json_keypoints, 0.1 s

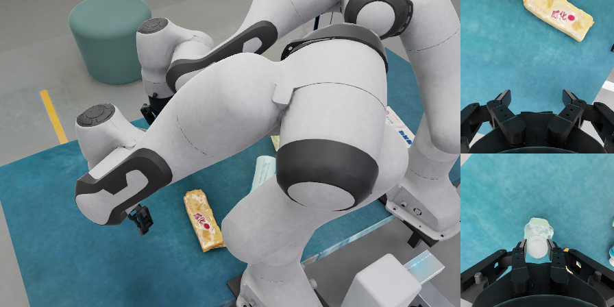R 464 269 153, -1 1 -100, -72 -70 0, 34. L 256 474 150, -1 0 -100, -96 -30 1, 85. Camera -314 567 955, 57 -37 -74, -54 -84 0
{"right": {"points": [465.1, 267.8, 273.1, 483.7, 287.8, 153.1, 444.8, 249.9, 153.1]}, "left": {"points": [256.4, 474.9, 270.3, 205.5, 459.0, 150.7, 305.5, 490.0, 149.9]}}

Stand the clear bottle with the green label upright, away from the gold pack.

{"right": {"points": [461.5, 263.2, 276.5, 468.9, 270.9, 156.5, 454.3, 256.6, 156.5]}, "left": {"points": [256.3, 474.6, 270.4, 205.4, 458.7, 150.8, 305.7, 489.8, 150.0]}}
